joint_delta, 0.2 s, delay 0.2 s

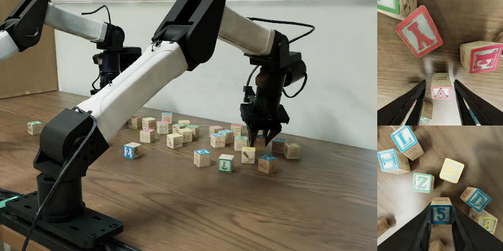R joints -8 149 132 -61 -17 -51, 549 -277 32, 22 26 -94, 71 -71 -3, 30. L joints -9 149 132 -74 0 -11, 492 171 23, -2 0 -100, 4 -100 0, 51. Camera -368 -766 341, 77 59 -25, 61 -79 1

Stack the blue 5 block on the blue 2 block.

R514319308588501634489 L496491480508500495499
